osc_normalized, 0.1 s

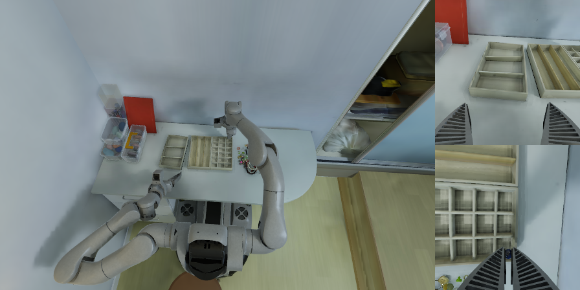R 658 -67 59, 17 0 -98, 98 2 17, 9. L 374 258 68, 78 -4 -63, 0 -100 7, 119. Camera -165 -32 1220, 55 2 -84, 6 -100 1

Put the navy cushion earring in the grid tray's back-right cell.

[0.000, 0.000, 0.000, 0.000, 0.000, 0.000, 0.90, 0.000, 0.000, 0.000, 0.000, 0.000, 0.000, -0.99]
